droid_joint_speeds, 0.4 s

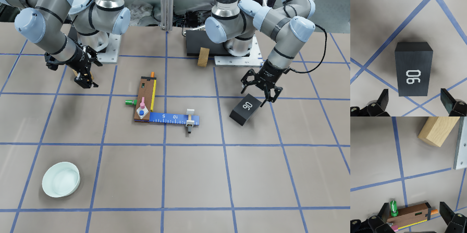R joints 73 -102 130 -101 -77 79, 320 -264 139, -22 31 -92, -96 8 26, 87. L joints -60 -79 -144 -41 71 254, 395 345 100, 25 -24 -94, 69 72 0, 88. Camera 891 -2 803, -51 5 -86, 1 100 5

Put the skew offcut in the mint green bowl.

[0.08, -0.23, 0.40, -0.36, -0.68, 0.82, 0.00, 0.00, 0.00, 0.00, 0.00, 0.00, 0.00, 0.00]
